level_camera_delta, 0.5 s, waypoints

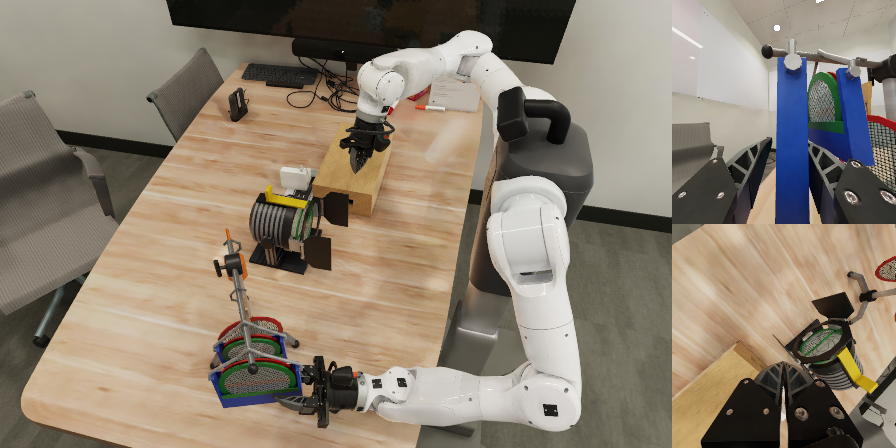R 52 782 984, -20 97 -15, -80 -25 -55, 0. L -118 882 402, -95 -30 -7, -9 3 100, 32. Camera 1042, 0 71 70, 100 0 0

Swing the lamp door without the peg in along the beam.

R500500500500500500500 L575494506500500500502
